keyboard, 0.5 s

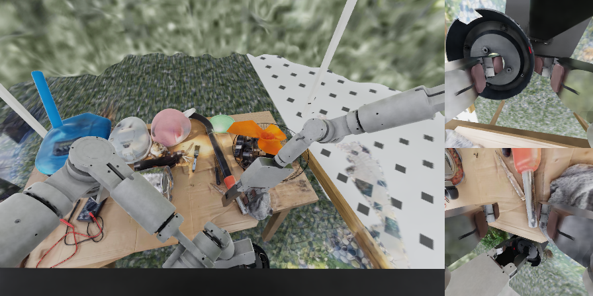R 59 781 356, -45 89 -9, 87 46 18, 100. L 59 901 127, 17 99 -1, -97 17 -19, 62. Base. Head 0 50. Camera 1522, 0 76 65, 100 0 0

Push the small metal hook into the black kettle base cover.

R> d2 s4 L> x1
